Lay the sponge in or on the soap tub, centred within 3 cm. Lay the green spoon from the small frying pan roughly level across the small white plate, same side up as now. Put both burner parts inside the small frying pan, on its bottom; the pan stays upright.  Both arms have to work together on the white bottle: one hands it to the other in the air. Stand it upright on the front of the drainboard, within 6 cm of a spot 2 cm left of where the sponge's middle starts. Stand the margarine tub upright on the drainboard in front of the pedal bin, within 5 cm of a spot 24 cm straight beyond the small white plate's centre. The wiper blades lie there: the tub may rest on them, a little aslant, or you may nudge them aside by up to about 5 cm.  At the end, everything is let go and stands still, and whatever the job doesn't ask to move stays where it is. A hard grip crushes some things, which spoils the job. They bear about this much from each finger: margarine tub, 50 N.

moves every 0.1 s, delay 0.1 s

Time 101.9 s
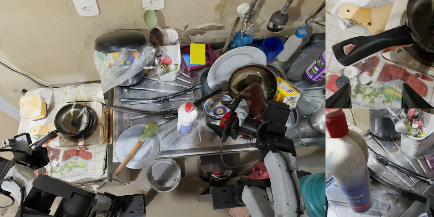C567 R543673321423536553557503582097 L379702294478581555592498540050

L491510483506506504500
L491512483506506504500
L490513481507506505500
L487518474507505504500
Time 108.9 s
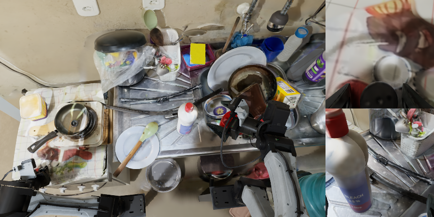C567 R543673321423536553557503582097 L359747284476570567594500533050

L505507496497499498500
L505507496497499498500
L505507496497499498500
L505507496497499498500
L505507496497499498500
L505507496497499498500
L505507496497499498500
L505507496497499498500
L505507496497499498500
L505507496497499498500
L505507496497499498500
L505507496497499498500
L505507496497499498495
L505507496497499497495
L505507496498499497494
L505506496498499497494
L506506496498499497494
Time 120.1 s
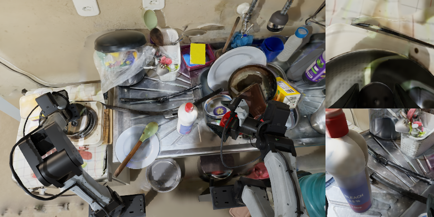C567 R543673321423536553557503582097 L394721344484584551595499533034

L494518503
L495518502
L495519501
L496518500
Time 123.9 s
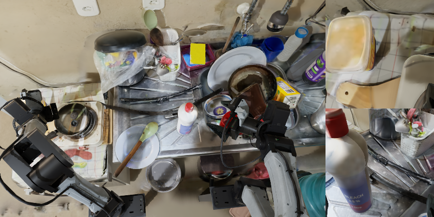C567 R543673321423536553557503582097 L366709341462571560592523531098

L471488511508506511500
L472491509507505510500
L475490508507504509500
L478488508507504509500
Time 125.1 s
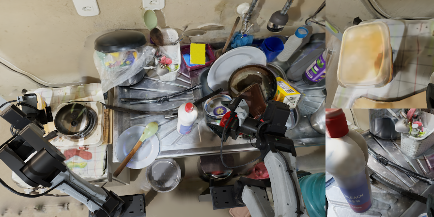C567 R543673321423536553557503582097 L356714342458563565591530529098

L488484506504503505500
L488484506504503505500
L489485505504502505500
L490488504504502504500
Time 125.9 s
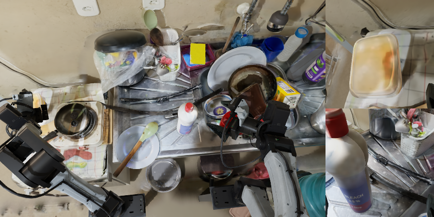C567 R543673321423536553557503582097 L353709344456559568590534528098

L501502500
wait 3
L499503503
L497506506
L492513515500499500500
L489519522500497501500
L486523527500496501500
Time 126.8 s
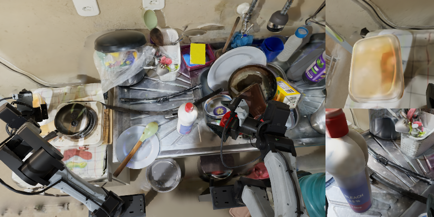C567 R543673321423536553557503582097 L351711345457559568590534528098

L488522528500496501500
L491513522500496501500
L491510515500496501500
L491509510500495501500
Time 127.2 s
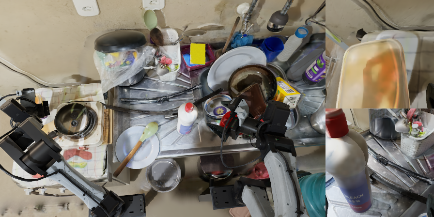C567 R543673321423536553557503582097 L347720353456559567589535528098

L491511508500495501500
L494514505500496500500
L496513503500497500500
L496509502
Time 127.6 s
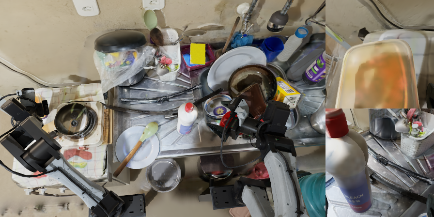C567 R543673321423536553557503582097 L344724355454559566589536530098

L495506502
L495504501501497501500
L494504501
L494505500
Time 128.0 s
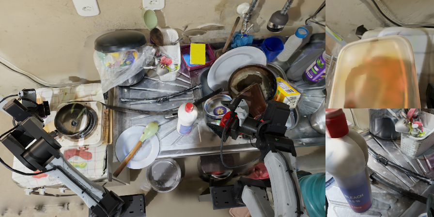C567 R543673321423536553557503582097 L343727355454559566589536530098

L495504500
L497502500
L498500500
L498499500
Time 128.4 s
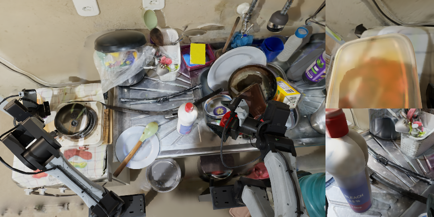C567 R543673321423536553557503582097 L343728355454559566589536530098

L498500500
L498500500
L498500499
hold
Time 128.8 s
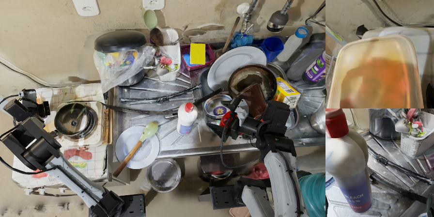C567 R543673321423536553557503582097 L343727356453559566588536530098

hold
hold
hold
hold
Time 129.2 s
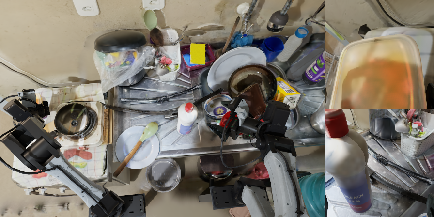C567 R543673321423536553557503582097 L342727355452558566588536532098

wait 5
L498502499
L496503497
L491504496
L487502495
L484501495502501496500
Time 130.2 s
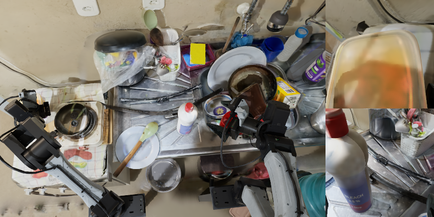C567 R543673321423536553557503582097 L342729355452559565588536532098

L485503494503501493500
L488506494503501489500
L491509492503500487500
L494510492503500486500
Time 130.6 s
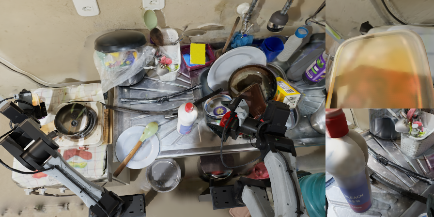C567 R543673321423536553557503582097 L338730355456559568590530533098

L497511493504500482500
L499512493505500479500
L500511493504500481500
L502507493504500483500
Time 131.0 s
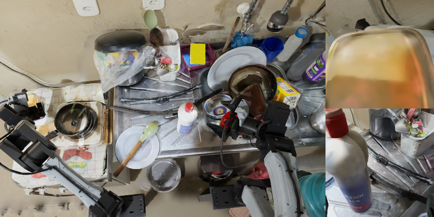C567 R543673321423536553557503582097 L336732355462560570592518534098

L502503494504500484500
L502502495503500487500
L503502495502501490500
L504502495500501492500
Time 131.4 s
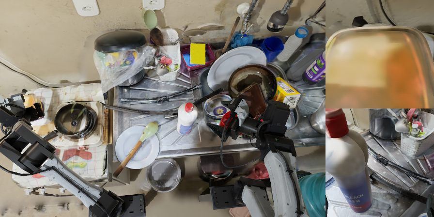C567 R543673321423536553557503582097 L335733355469561573593506535098

L504503496500501493500
L504502496500501494500
L504503495500501494500
L504503496500501495500
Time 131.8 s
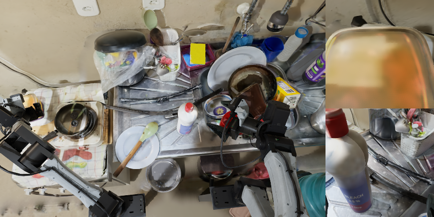C567 R543673321423536553557503582097 L336733354470561574594503535098

L503503496499500496500
L501501497
hold
L499498501
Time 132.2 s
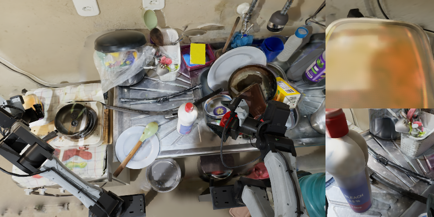C567 R543673321423536553557503582097 L337734353474563573594498535098

L498497502
L498497502
L498497502
L498497502
L499497502
L498497502
L498497502
L498497502
L499497502
L499498501
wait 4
L499499501501500501494
L499499500501500501494
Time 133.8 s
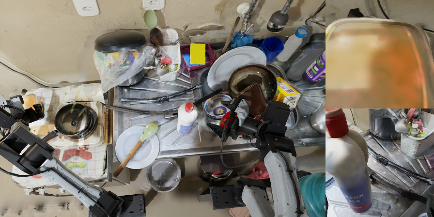C567 R543673321423536553557503582097 L337734353474563573594498535098

L499499500501500501488
L499499501500500501494
L500499501501500501494
L500499501501500501494
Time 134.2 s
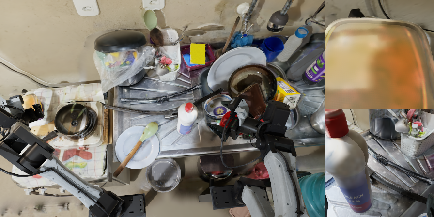C567 R543673321423536553557503582097 L336734353473563573594499535097

L500499500501500501504
hold
hold
L501494500
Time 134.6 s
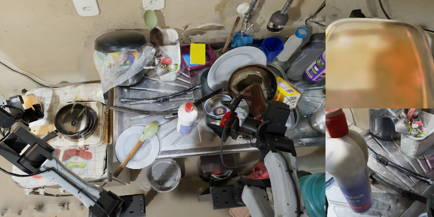C567 R543673321423536553557503582097 L336734353473562573593499536097

L501489500
L501475500
L501460499
L501439499
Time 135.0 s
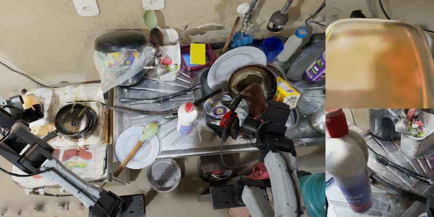C567 R543673321423536553557503582097 L336734353472562573593500536097

L502418499
L500420502
L497425506504502504500
L496416507506502505500
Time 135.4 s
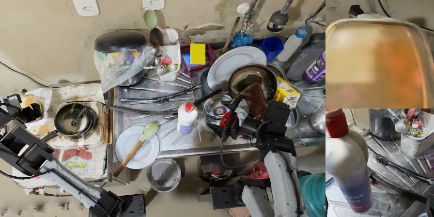C567 R543673321423536553557503582097 L338728351475568569593496537097

L496426507506502505500
L499411506506502505500
L496413508507502507500
L495418509508502508500
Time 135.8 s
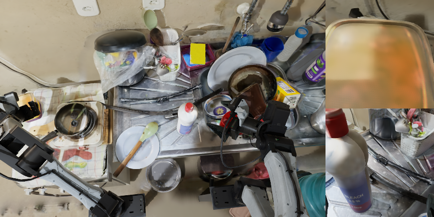C567 R543673321423536553557503582097 L339723350477570568593495537097

L494427509508502508500
L507423503507502507500
L508429503507502506500
L518417498507502506500
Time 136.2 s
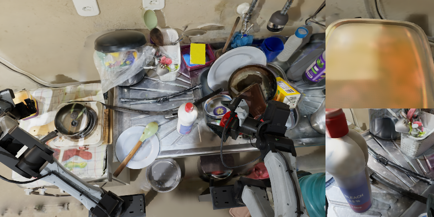C567 R543673321423536553557503582097 L339717349476569568593496537097

L513423500508502507500
L524429497507502506500
L531436495506502505500
L540440493505502504500
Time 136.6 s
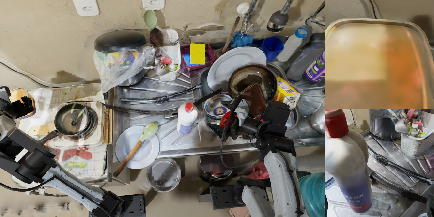C567 R543673321423536553557503582097 L344706346474568569593497537097

L530442499507502505500
L529439500508502506500
L530438498508501506500
L537439493508500505500
